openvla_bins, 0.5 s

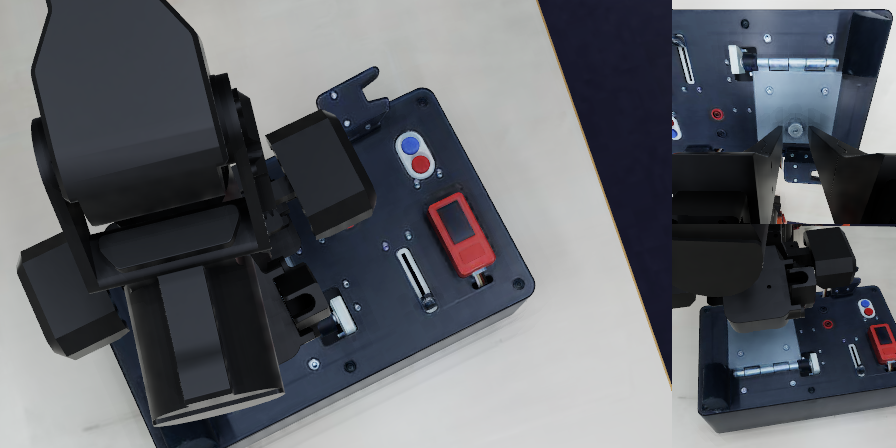R -73 20 658, 1 22 98, -90 44 -9, 23. Camera 764, 0 -22 -98

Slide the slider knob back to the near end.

146 136 123 128 128 128 71
